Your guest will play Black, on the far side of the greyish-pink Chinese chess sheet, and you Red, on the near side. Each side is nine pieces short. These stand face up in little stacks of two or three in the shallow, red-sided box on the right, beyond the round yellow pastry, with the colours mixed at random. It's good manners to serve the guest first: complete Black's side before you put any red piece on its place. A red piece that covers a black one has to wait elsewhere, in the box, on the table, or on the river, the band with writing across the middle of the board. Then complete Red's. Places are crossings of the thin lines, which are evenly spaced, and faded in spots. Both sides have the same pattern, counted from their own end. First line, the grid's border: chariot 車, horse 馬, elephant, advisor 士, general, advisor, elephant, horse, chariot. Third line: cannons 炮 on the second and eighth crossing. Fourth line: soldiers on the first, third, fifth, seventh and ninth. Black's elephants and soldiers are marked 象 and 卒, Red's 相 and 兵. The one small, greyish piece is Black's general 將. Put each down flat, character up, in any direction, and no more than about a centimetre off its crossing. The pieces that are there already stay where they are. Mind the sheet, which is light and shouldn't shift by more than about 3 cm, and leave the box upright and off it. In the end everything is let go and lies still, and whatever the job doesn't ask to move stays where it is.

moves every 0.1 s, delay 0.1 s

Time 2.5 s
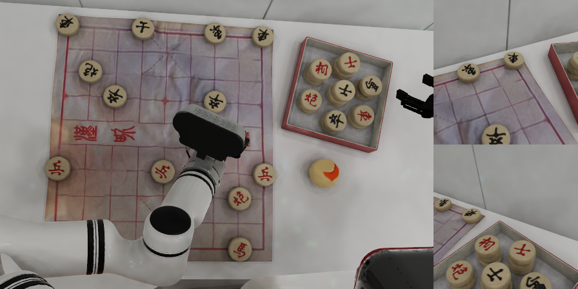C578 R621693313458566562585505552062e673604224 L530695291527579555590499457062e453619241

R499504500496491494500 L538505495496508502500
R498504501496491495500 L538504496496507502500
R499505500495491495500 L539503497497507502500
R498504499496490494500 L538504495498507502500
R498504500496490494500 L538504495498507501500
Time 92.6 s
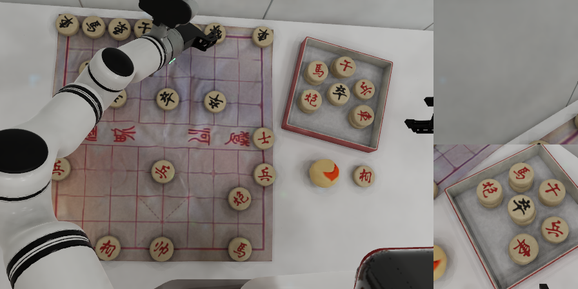C578 R624694300474593525570500572056e670587242 L518704344539574555582499443053e465611259

L522491488500502502500
L522492489500502501500
L524493488500502501500
L529495484500503501500
L517495493
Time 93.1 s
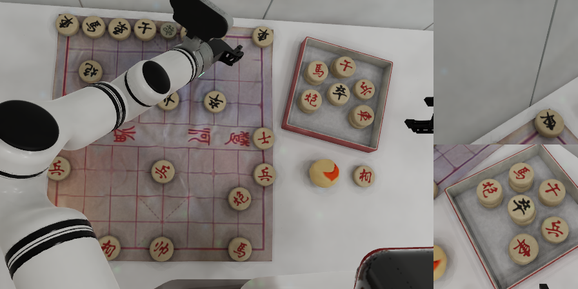C578 R624694300474593525570500572056e670587242 L532701335540575552579499439053e468603264

L517497492500502501500
L523499485499502502500
L533498481499503501500
L532499483499503501500
L531501482499503501500
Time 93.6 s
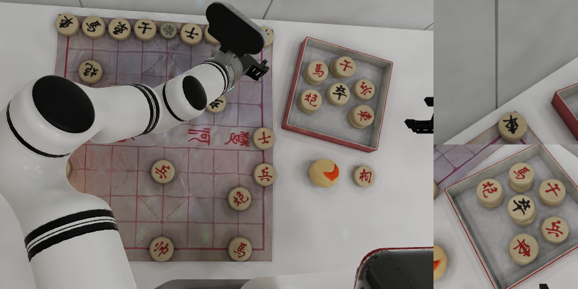C578 R624694300474593525570500572056e670587242 L544700328541577549577500436053e476598269

L533501481499504500500
L532503481499504501500
L531506481499503501500e534494507
L530505482499503501500e533495505
L532503483500506502500
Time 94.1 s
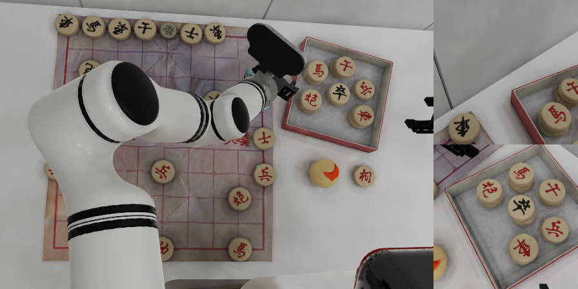C578 R624694300474593525570500572056e670587242 L559702319542579545574499432053e489596272

L530505482499504501500
L521504487499503501500
L518504488499503501500
L518504489499503502500
L517504488499503501500
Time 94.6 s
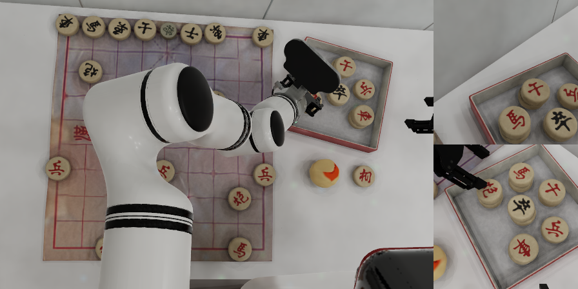C578 R624694300474593525570500572056e670587242 L572704312543581541569500428053e501595273

L514502491499502501500
L511502493499502501500
L511501493
L507502494
L505501496
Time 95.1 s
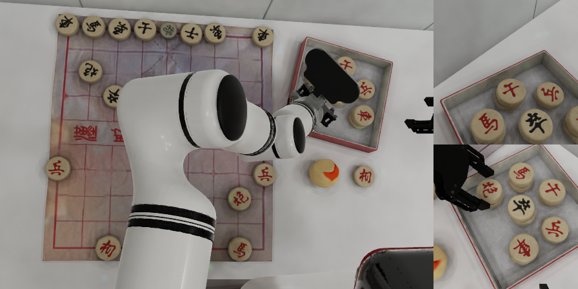C578 R624694300474593525570500572056e670587242 L579705308544582538566499425053e508595272

L505501498
L505501498
L505501497500501501500
L504501498
L502500499
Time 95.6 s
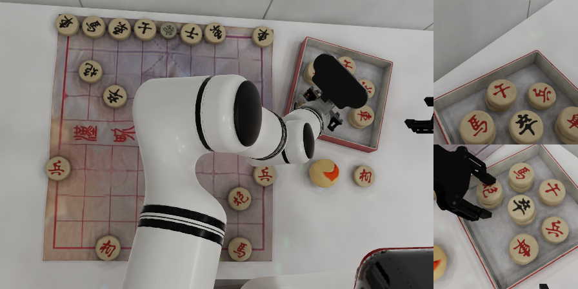C578 R624694300474593525570500572056e670587242 L582706306543582537566500425053e512595272

hold
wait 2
L506501506500500500506
L513501511500500500506
L518502513
L518504510
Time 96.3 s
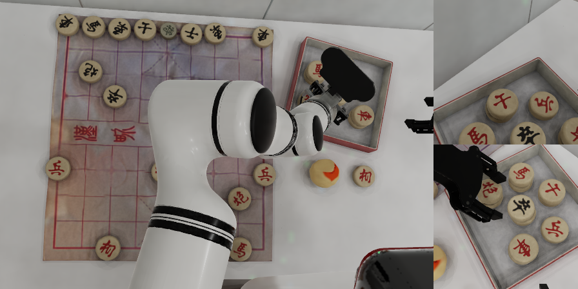C578 R624694300474593525570500572056e670587242 L585706310543582538566500425057e516595270

L514504507
L511506504
L508508503
L507507502
L505506501
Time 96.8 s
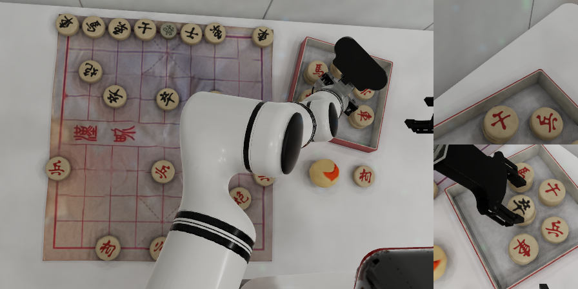C578 R624694300474593525570500572056e670587242 L591708314543582538566500424058e522599267

L504506500
L502507499
L501509499
L500509500
L500506498
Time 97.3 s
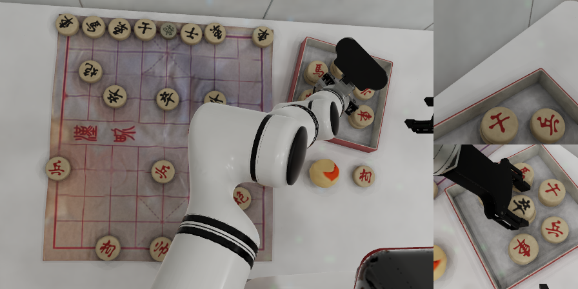C578 R624694300474593525570500572056e670587242 L592711315543582538565500424058e524602266

L500504498
hold
hold
hold
hold
